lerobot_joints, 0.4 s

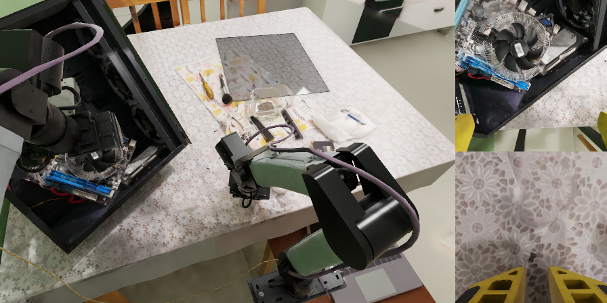R joints 15 78 34 -29 16 38, 254 -184 30, 34 -20 -92, -44 -90 3, 17. L joints -16 77 98 -82 -7 -15, 276 145 315, 49 -2 -87, 0 -100 2, 94. Camera -124 -5 719, 59 -18 -78, -30 -95 -1
{"right_j1.pos": 15.1, "right_j2.pos": 78.5, "right_j3.pos": 33.8, "right_j4.pos": -28.6, "right_j5.pos": 16.0, "right_j6.pos": 38.2, "right_grip.pos": 18, "left_j1.pos": -16.3, "left_j2.pos": 76.8, "left_j3.pos": 98.0, "left_j4.pos": -82.4, "left_j5.pos": -6.9, "left_j6.pos": -14.6, "left_grip.pos": 100}

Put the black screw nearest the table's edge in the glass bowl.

{"right_j1.pos": 14.1, "right_j2.pos": 81.6, "right_j3.pos": 32.6, "right_j4.pos": -22.3, "right_j5.pos": 15.6, "right_j6.pos": 36.5, "right_grip.pos": 20, "left_j1.pos": -16.3, "left_j2.pos": 76.8, "left_j3.pos": 98.0, "left_j4.pos": -82.4, "left_j5.pos": -6.9, "left_j6.pos": -14.6, "left_grip.pos": 100}
